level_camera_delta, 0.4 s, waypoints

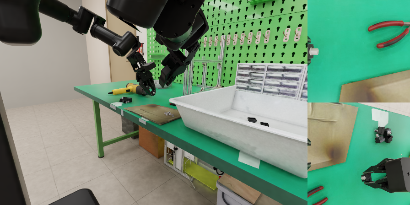R 50 109 716, -30 74 59, 77 -17 61, 23. L -11 200 938, 44 90 7, -73 40 -56, 24. Camera 255, 0 27 96, 100 0 0

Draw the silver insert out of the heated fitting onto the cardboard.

R438532549519499508499 L478482394436516477476
